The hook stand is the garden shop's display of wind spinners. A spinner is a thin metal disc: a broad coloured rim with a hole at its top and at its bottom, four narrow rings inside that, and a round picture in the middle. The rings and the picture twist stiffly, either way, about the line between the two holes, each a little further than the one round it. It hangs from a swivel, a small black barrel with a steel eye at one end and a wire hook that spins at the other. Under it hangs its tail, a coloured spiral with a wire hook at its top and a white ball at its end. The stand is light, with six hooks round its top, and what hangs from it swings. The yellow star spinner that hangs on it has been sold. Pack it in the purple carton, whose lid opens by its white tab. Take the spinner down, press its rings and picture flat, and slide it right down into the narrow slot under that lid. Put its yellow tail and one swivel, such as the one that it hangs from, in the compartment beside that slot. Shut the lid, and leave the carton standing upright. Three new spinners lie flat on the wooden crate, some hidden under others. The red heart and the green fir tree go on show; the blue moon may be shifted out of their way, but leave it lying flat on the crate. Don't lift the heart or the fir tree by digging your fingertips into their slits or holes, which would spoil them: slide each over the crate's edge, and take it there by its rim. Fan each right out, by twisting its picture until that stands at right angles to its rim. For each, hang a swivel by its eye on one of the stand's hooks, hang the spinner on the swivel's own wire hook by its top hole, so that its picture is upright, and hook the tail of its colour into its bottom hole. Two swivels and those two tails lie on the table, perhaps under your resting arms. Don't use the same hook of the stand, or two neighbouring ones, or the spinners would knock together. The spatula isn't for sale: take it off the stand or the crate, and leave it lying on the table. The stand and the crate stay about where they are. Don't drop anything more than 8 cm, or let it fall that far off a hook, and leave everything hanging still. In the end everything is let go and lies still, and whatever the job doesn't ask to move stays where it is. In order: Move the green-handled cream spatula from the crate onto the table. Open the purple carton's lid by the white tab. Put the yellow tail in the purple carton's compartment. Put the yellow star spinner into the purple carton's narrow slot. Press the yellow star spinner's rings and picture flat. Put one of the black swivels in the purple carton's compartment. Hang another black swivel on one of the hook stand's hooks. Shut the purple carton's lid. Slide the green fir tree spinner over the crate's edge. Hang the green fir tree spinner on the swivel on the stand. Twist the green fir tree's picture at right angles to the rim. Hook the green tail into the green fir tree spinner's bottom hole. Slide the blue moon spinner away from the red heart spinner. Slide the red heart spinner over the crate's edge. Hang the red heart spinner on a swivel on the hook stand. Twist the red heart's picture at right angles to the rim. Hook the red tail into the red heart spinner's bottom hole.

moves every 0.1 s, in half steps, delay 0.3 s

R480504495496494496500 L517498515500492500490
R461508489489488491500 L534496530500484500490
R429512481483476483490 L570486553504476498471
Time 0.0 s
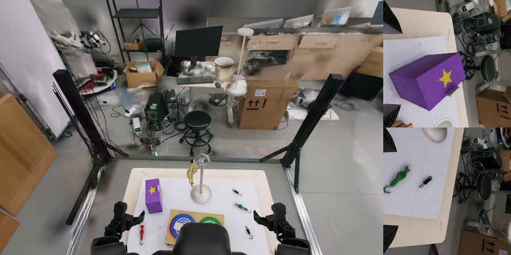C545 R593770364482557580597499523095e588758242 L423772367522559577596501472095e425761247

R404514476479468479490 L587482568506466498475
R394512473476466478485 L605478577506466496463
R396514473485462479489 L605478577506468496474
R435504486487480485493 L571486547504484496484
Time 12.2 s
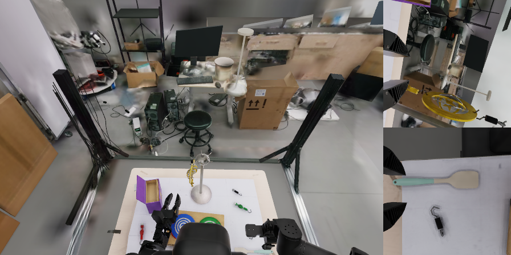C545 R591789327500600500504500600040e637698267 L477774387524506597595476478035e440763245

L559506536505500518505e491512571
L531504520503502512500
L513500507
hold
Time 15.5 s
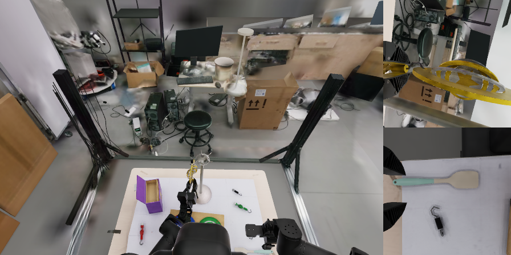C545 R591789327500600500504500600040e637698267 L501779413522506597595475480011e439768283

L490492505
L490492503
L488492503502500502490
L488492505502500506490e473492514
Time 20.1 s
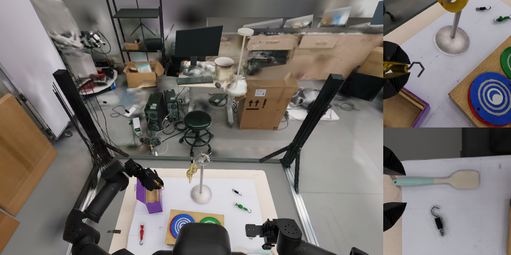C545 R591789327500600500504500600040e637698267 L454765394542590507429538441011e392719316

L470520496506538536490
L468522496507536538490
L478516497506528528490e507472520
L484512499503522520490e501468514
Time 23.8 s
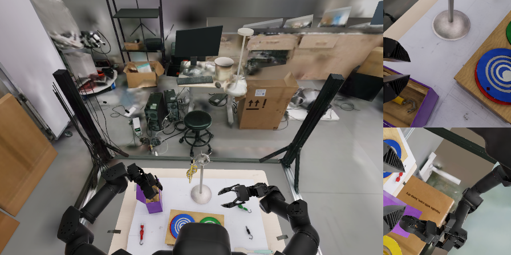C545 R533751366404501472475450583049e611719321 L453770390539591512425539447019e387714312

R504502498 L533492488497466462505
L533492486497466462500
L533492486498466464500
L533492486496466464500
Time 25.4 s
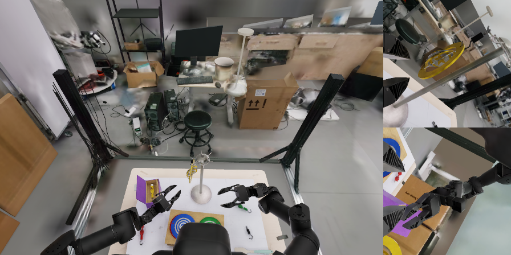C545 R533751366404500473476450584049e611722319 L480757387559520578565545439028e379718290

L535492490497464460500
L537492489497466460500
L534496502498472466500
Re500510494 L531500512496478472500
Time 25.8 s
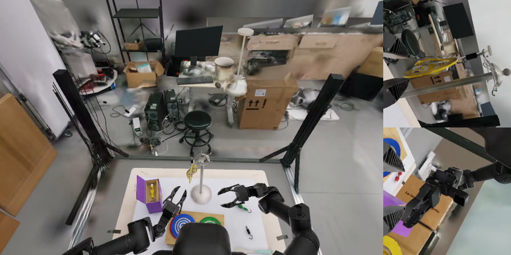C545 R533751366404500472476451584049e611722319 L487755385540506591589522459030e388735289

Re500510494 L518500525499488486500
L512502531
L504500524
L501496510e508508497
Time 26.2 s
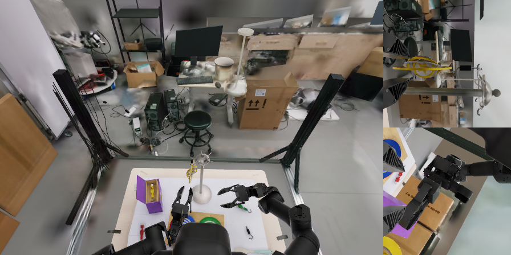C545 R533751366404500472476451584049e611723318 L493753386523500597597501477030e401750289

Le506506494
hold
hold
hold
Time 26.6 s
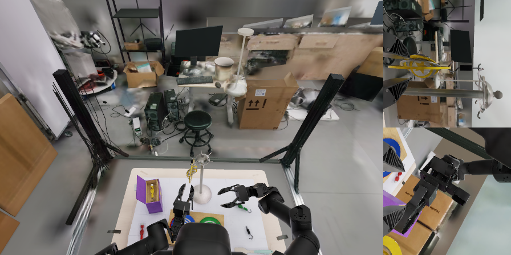C545 R533751366404500472476451584049e611723318 L494753389522500597597500478030e404753290

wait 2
L502500506
L503500512
L504502524500502500500
L504500532500504498500
L502498536500504498492
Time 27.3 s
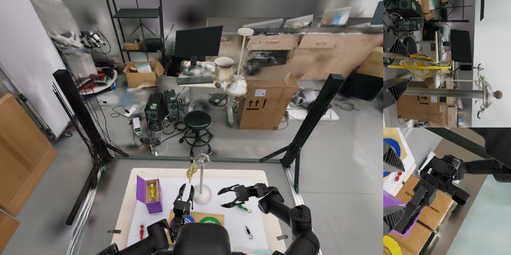C545 R533751366404500472476451584049e611723318 L495753390523500597597500477030e405753290

L502498534500504500492
L500498528500502500491
L499498522500500500495
L501498512500500500477
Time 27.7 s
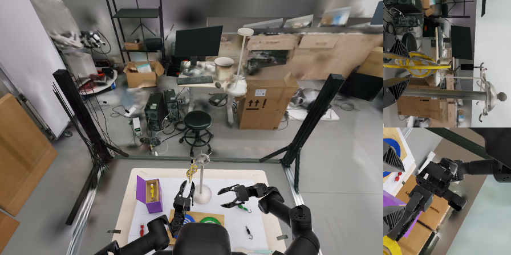C545 R533751366404500472476451584049e611723318 L496754395526500597597499474027e406753292

L500500504500500500479
L498500502500500500487
hold
hold
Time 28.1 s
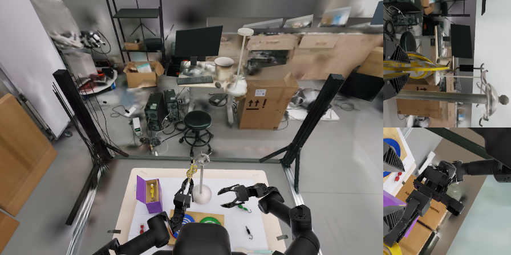C545 R533751366404500472476451584049e611723318 L496753398527500596596499473009e407753294

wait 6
L496500502502500506497
L494498502503500512497
L492498503505500516497
L492496501505500518497
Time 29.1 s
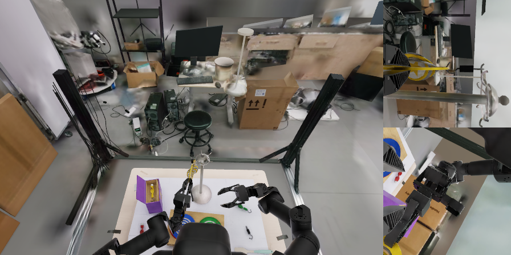C545 R533751366404500472476451584049e611723318 L496753399526500596596500474004e406753294

L490496501505500520497
L490494501505500520497
L490494501505500518497
L490492501505502518497
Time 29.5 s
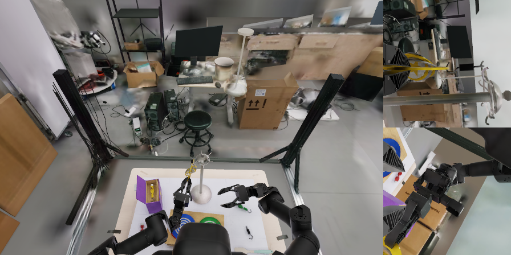C545 R533751366404500472476451584049e611723318 L494753400526500597596512474004e404750296

L490492501505502518497
L490492503507500516497
L492490503507500514497
L492490501505500514497
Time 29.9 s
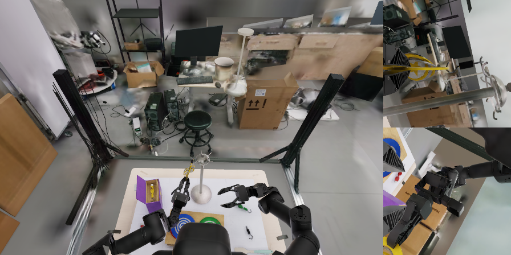C545 R533751366404500472476451584049e611723318 L491753400526501596593526474004e401747297

L492488501505500512497
L492488501505502510497
L492488501503502508497
L492488503502500506497e496498494
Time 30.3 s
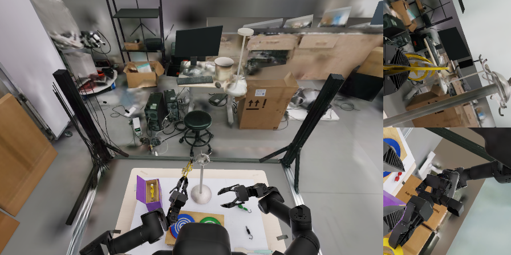C545 R533751366404500472476451584049e611723318 L489752401526500597590536476004e399745298

L492486503e498500494
L490488501
L492490501
L492488501
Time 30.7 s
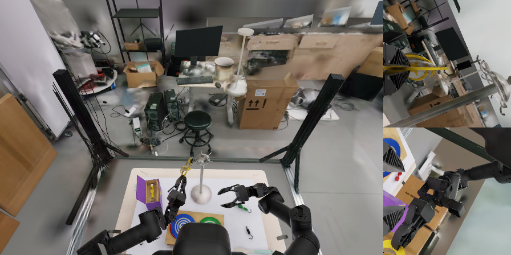C545 R533751366404500472476451584049e611723318 L487750402526500596588541476004e397743298

L494490500
L494492500
L498494498
L500496498
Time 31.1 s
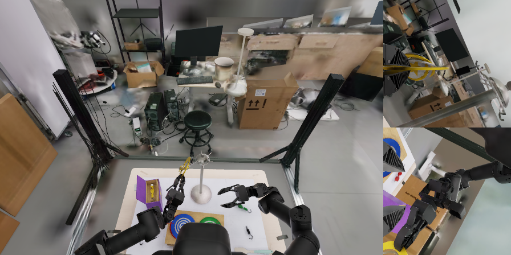C545 R533751366404500472476451584049e611723318 L485749402526500596588542476004e396742298

L502498498
hold
hold
hold
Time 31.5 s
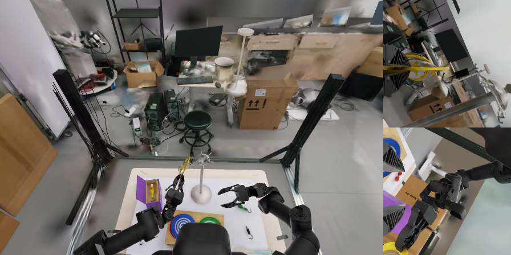C545 R533751366404500472476451584049e611723318 L484748402526500596588541476004e395741297

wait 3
L495502488
L490506477
L483516459500502500497
L478522445500506500497
L484532435500520502497
L491536430500534504497
L491544428500542506497
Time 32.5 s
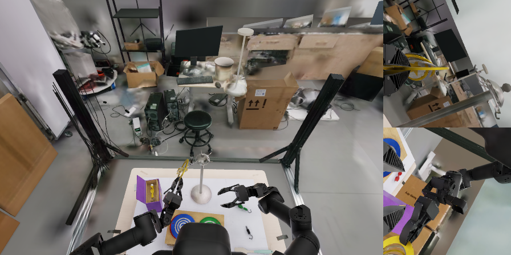C545 R533751366404500472476451584049e611723318 L481749396528499596588541475004e391738293

L491546426500546506497
L491536426501548508497
L489526429503548508497
R469500492 L489506431504548506497e485466487
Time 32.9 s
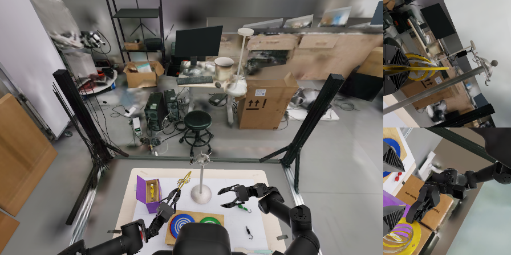C545 R533751366404500472476451584049e611723318 L481754381553498585577543453004e382727286

R441500484 L489498429502548506497
R418498473 L489480431504546504497
R406498470e490510503 L490474433504546504497
R426496475e490514501 L493476452502536504497
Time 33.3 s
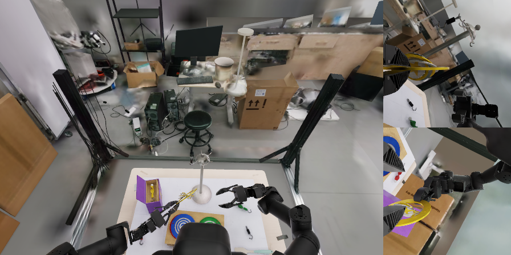C545 R529752365404500473477451584049e611723318 L481757365581498559553547429004e377718283

R451492485 L492480470502524504497
R476496494 L495488486502512502497
R490498495 L496496502
L498500504
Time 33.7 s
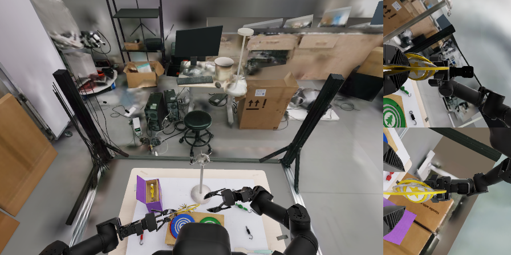C545 R514752360404500473476451584049e610724318 L480752351595500531527549417004e376713283

L498500504
L498500504
L498500504
L498500504
L498500504
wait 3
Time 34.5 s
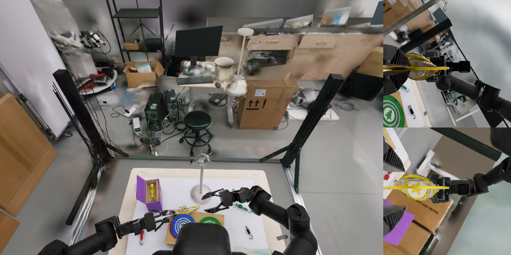C545 R512751360404500473476451584049e610724319 L480751350596501528524550417004e376712283

hold
R492502495502492498500
R483504487504486494500
R467504482503484492500
R458506477503484490500
R450506473502490494500
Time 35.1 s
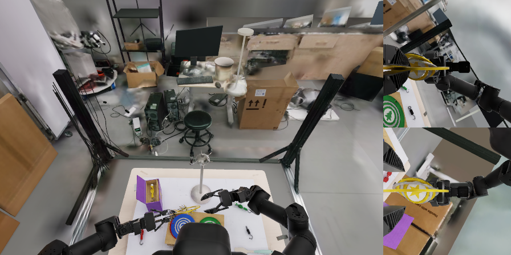C545 R510752358405502469472450582049e608724320 L479751350596500528524550417004e376712283

R452504475
R462504478
R473502484
R477502489e494512498
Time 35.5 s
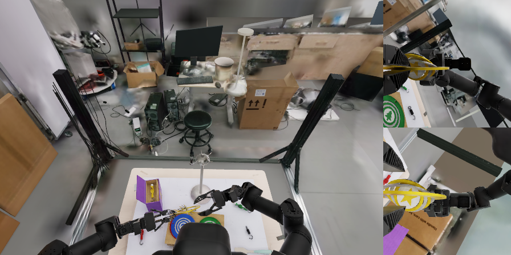C545 R501753354408507462463450579049e605723323 L479751350596500528524550417004e376712283

R475502492e492512499
R477498491
R482498493
R484500495
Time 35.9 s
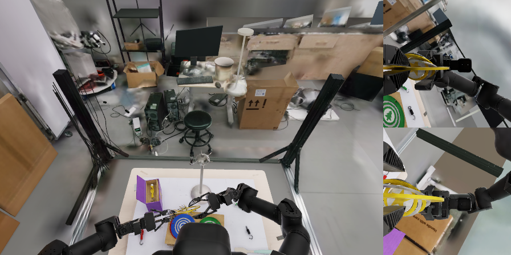C545 R495753351408507461463451579049e603724324 L479751350596500528524550417004e376712283

R484500493
R490498497
R496496500498502502500
R503494508498508506491
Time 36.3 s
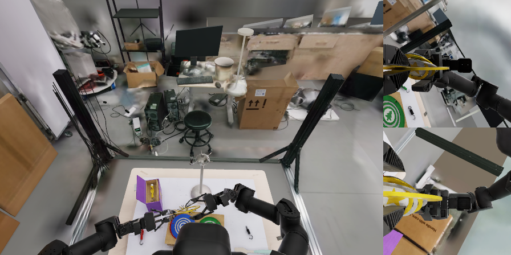C545 R491753350408507461463451579049e602725324 L479751350596500528524550417004e376712283

R507490514499512508491
R513490515499512508486
R517494515498512506490
R517498513498510504484
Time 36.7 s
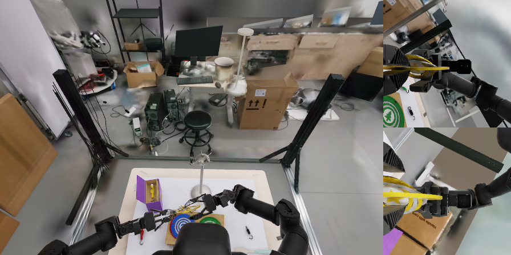C545 R490753351407505465467450580046e603726324 L479751350596500528525550417004e376712283

R517496513498506502488
R515498509498502502482
R514500507500502502487
R510502505500502500485
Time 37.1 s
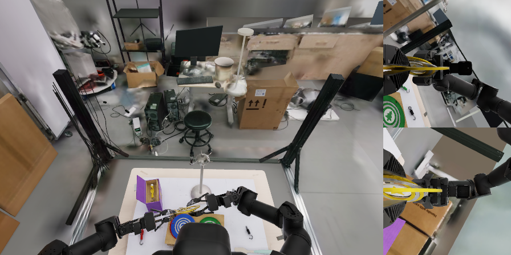C545 R493751354404501471475450583030e605726321 L479751350596500529525550417004e376712283

R508500505500502498490
R508500503500500500486
R506500504500500500491e502506494
R504502504
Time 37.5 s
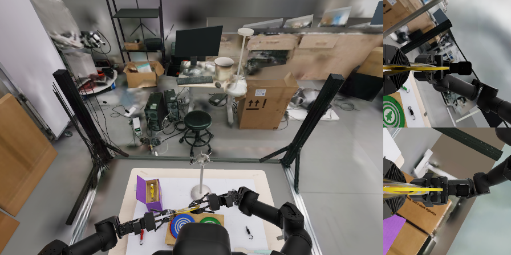C545 R495751354404500472476450583012e605727321 L479751350596500528525550417004e376712283

R502500504
hold
hold
hold
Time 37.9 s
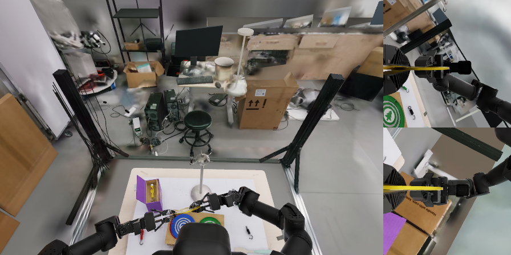C545 R495751355404500471475450583002e606727320 L480751350596500528524550417004e376712283

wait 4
R502502502500500500519
R502502502500500500519
R500500500500500500515
R500498496500500500506
R500500496
R498500496
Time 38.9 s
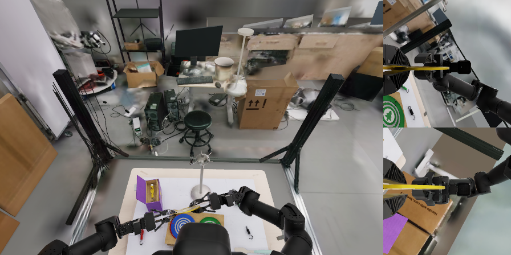C545 R496751355404500472476450583016e606727320 L480751350596500528524550417004e376712283

R496500496
R498498496
R508498499
R518500501
R539500509
R555500514
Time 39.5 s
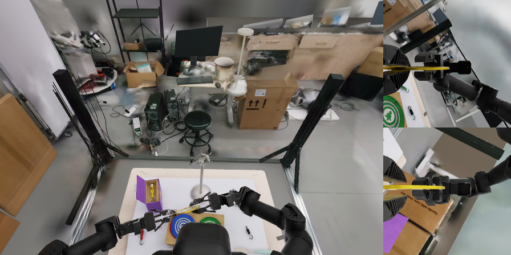C545 R496751355404500473476450583019e607727320 L480751350596500528524550417004e376712283

R561502518500500500506
R561502516500500500506
R545502511500500500505
R529502508e503510490
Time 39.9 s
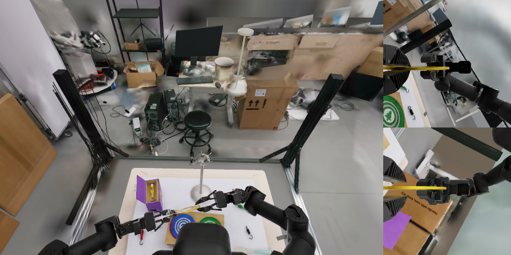C545 R505751358404500472476450583020e608726318 L480751350596500528524550417004e376712283

R512502501e499510492
hold
hold
hold
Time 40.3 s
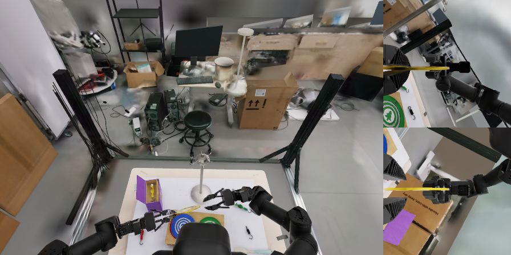C545 R514751360404500472476450583025e610726317 L480751350596500528524550417004e376712283

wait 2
R508508497494506494500 L494498506505502508497
R518516495489512491500 L491498515507506518497
R534526492483522481500 L484492527514510533497
R541534489474530476500 L478486536521514541497
R549534487474532474500 L475482540523514545497
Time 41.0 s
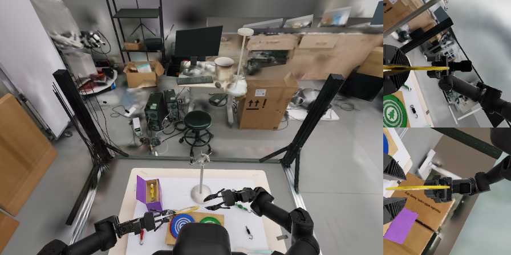C545 R515752360403502476478453586025e613725314 L479752351596504527521552417004e375711283

R545534483474530474500 L475484542523514545497
R545532483474532474500 L475482540523516545497
R545534483474532474500 L475482542523514545497
R545534485474530474500 L477480542523514543497
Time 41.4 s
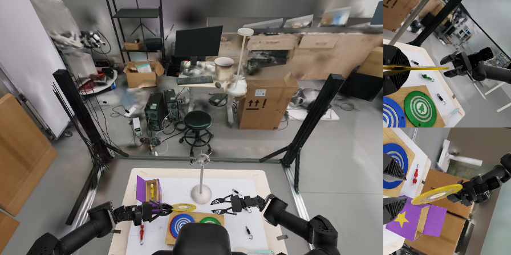C545 R525760360402517496492473596025e626716302 L474752357593530519495564423004e374703284

R545532487472532476500 L479480542523514543497
R545532487474532476500 L477482544523514543497
R545534485474532474500 L477480542523514543497
R543532487474532474505 L477480544521514543497
